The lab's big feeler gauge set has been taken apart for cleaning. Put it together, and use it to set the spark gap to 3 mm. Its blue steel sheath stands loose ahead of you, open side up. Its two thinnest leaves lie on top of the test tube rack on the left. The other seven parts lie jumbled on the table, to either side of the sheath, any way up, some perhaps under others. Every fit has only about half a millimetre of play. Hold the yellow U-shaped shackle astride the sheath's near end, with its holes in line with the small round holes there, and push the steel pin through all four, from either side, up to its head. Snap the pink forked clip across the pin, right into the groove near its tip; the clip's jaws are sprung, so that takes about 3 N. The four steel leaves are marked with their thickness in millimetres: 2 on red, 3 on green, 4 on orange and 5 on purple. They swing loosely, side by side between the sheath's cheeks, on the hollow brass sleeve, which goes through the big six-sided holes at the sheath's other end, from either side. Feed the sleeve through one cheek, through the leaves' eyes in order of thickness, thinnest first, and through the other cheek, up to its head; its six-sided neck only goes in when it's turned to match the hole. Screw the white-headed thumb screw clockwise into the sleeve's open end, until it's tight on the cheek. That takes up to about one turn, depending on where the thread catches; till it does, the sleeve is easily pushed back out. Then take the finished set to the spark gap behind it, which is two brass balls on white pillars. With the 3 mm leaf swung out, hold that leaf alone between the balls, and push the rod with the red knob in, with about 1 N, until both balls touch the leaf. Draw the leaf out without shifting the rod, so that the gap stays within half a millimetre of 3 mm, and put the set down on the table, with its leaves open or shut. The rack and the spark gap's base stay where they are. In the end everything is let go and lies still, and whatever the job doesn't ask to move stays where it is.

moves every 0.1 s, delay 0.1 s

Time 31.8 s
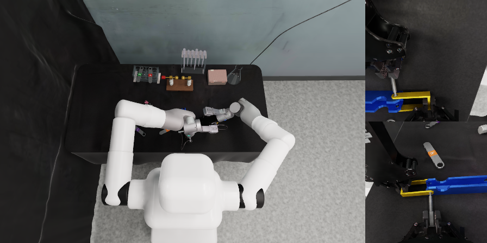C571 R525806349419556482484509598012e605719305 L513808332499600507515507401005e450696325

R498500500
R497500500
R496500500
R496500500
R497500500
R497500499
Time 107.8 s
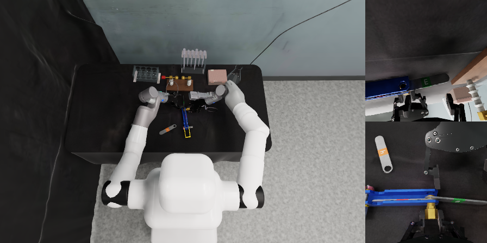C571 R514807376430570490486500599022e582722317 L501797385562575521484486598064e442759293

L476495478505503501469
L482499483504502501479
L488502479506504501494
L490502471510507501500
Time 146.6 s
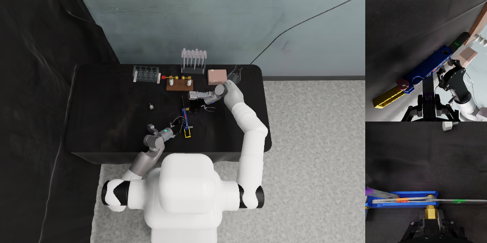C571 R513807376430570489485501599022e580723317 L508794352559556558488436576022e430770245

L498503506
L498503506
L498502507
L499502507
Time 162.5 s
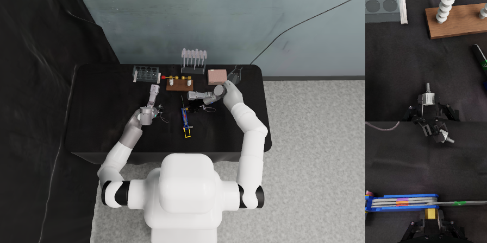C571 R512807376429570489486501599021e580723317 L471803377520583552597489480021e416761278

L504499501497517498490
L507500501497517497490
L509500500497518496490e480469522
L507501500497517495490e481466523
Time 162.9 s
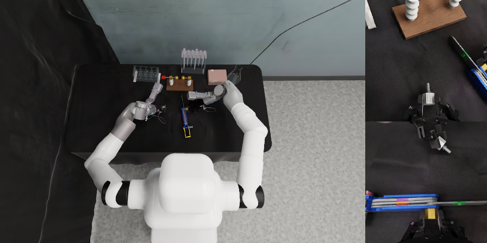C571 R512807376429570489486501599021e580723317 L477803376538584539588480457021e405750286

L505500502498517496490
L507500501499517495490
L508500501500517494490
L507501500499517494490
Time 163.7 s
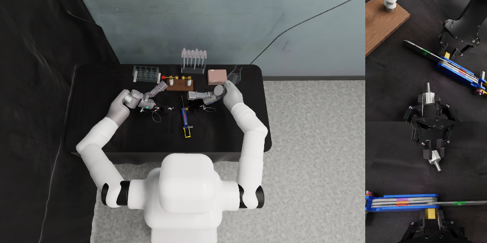C571 R512807376429570489486501599021e580723317 L485803374568573509549464421021e404734301

L510502500501516491490
L512502500501515491490
L511503500501514492490
L508502501501508495490
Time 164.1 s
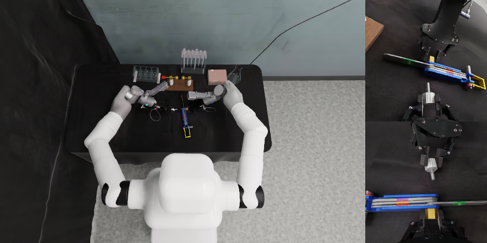C571 R512807376429570489486501599021e580723317 L491803373579561491521459411021e413734308

L506504502500503498490
L505504501
L507504501500502499490
L507504500500503499490
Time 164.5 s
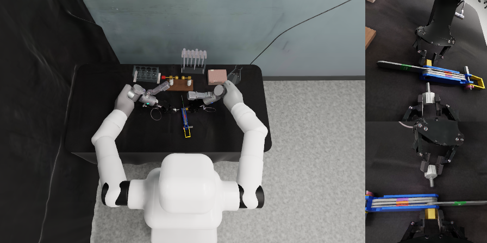C571 R512807376429570489486501599021e580723317 L493804373580559488517459410021e419734311

L507505500500502499490
L506503501
L503502500e505495505
Le502495504
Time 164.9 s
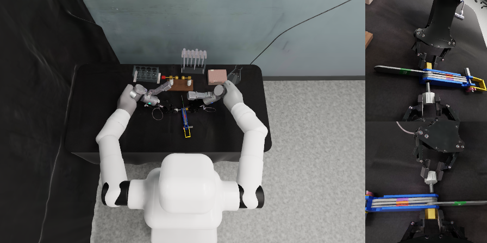C571 R512807376429570489486501599021e580723317 L496805374581557487515458410021e423735312

L498502500
hold
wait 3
L501501500501501500490
L501501499
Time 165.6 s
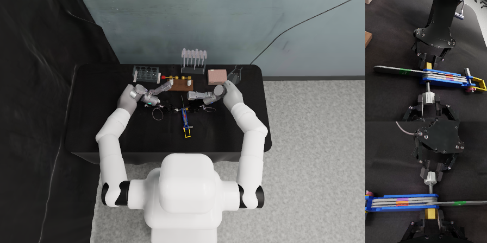C571 R512807376429570489486501599021e580723317 L495806374580558487515459410021e423734313

L502501499
L503501499500501500490
L504501500
L505500500
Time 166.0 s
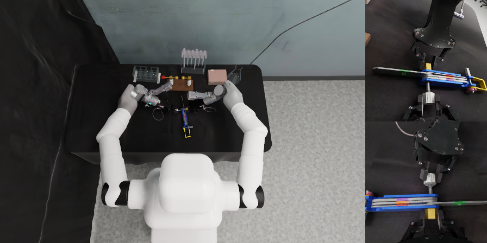C571 R512807376429570489486501599021e580723317 L496806373580558486514459410021e424734313

L504500501
L504500501
L505500501
L506500501e505495504
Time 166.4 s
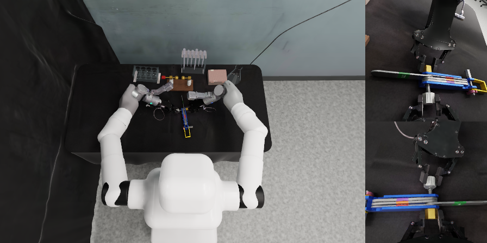C571 R512807376429570489486501599021e580723317 L497806374580558486514459410021e425733313

L505500501e505495504
L503500500
L504499500
L504500500
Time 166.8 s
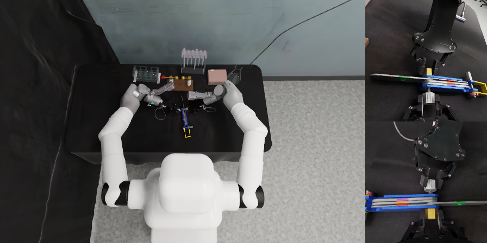C571 R512807376429570489486501599021e580723317 L499806374580558486514459410021e426733314

L503500500
L503499500
L502499500
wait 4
L501499499507500501490
L501499497515500502490
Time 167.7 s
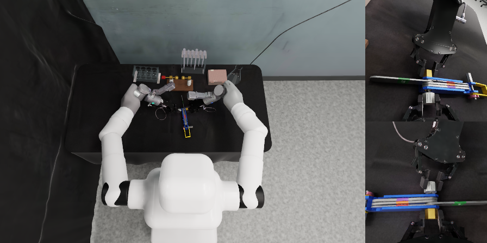C571 R512807376429570490486501599021e580723317 L500806374579560489514463408021e423732313

L499499496518501502490
L500499496518501502490
L500500496517500502490
L500500496517500502490
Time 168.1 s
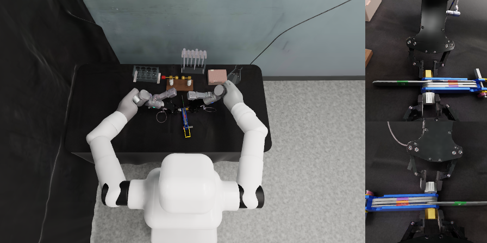C571 R512807376429570490486501599021e580723317 L500806374577563503515487402021e413732309

L500500496517500503490
L500500496517501503490
L500500496517501503490
L500501497517500502490
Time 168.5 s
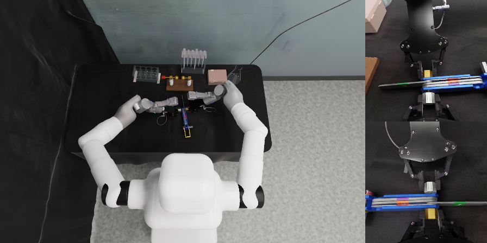C571 R512807376429570489486501599021e580723317 L500806374574564520515513402021e405731304

L500501496517500502490
L500501496517500503490
L500501498517501503490
L500500499517501503490
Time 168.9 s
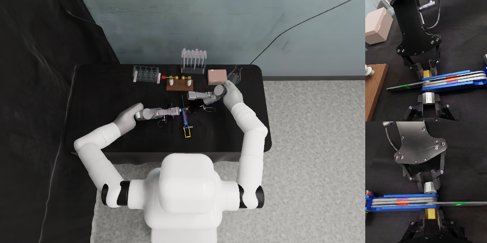C571 R512807376429570489486501599021e580723317 L500806374572559536514539409021e401732300

L500500499510500501490
hold
hold
hold
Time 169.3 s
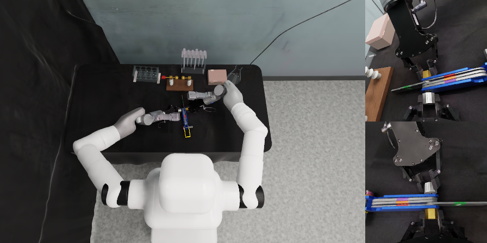C571 R512807376429570489486501599021e580723317 L500806374571555543513550414021e400732299

hold
L500500499500500500514
L500500499500500500512
L500501500500500500510
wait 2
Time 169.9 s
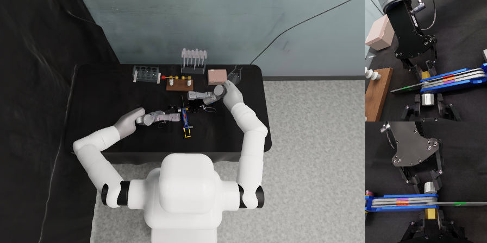C571 R512807376429570489486501599021e580723317 L500806374572555543513550414031e400732299

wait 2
L499500502493500499500
L499499503486500498500
L499498504485500498500
L500497504486500498500
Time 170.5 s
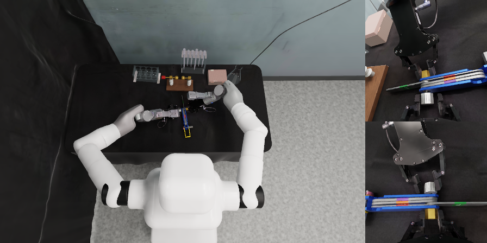C571 R512807376429570489486501599021e580723317 L500807374573560533514535407032e402732301

L501497503486500498500
L501497504485500497500
L500497504485500497500
L500498505486499498500
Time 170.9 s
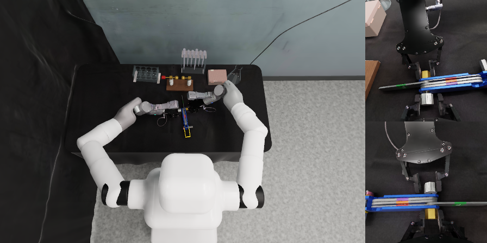C571 R512807376429570489486501599021e580723317 L500806374575563520514515402032e405731304

L501498504486499498500
L501498503485500497500
L500498504485500497500
L500498505485499498500
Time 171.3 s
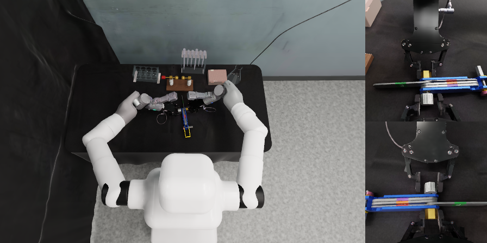C571 R512807376429570489486501599021e580723317 L500806374577564506514492401032e411731308

L501498504485499498500
L501498504485500497500
L501499503485500497500
L501499502485499498500
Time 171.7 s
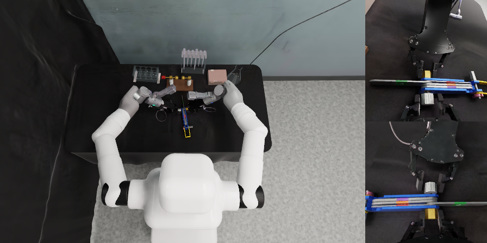C571 R512807376429570489486501599021e580723317 L500806374579560489513466407032e422732313

L501499502492499499479
L501499503499499500479
L500499501500500500486
L500499500500500500490
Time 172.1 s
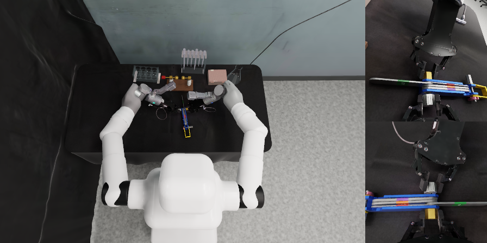C571 R512807376429570489486501599021e580723317 L501806374580558486514459410022e428732315

L500499501500500500490
L500499501500500500490
hold
hold
hold
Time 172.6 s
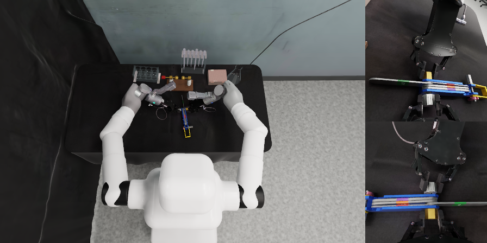C571 R512807376429570489486501599021e580723317 L501806374580559486514459410022e426732314

hold
L500499499508500501490
L501499497515500502490
L500498496518500502490
L500499496518501502490
L501499495517501502490
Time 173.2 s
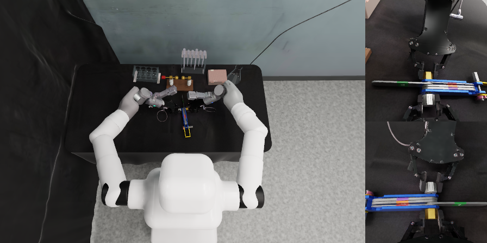C571 R512807376429570490486501599021e580723317 L501806375578563499515480403022e416731310

L501500496517500503490
L501500496517500503490
L501500496517501502490
L501500496518501502490
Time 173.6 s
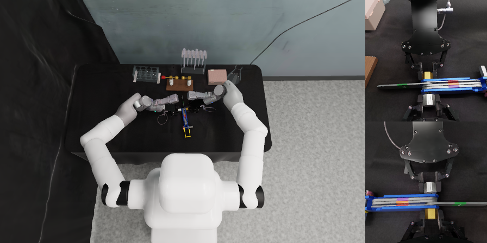C571 R512807376429570490486501599021e580723317 L501806374575564516516506401022e407731306

L501500496518500503490
L501501496517500503490
L501501496517501502490
L501500497517500502490
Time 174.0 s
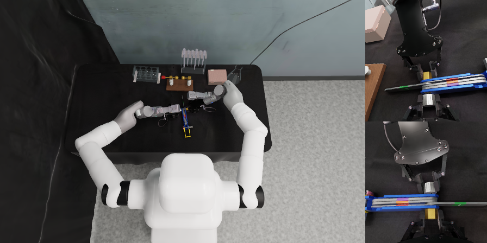C571 R512807376429570490486501599021e580723317 L501806374572560535514536408022e402731301

L501500498517500502490
L501500498509500501490
hold
hold
